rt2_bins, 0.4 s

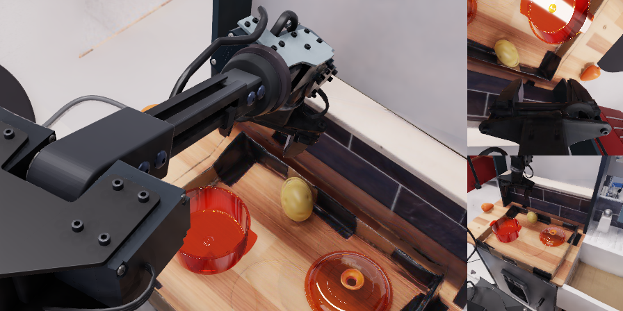R 311 146 115, 11 34 -93, -53 81 23, 53. Camera 12 -132 597, 43 45 -79, 73 -69 0

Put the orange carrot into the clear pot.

0 125 157 140 111 138 100 0
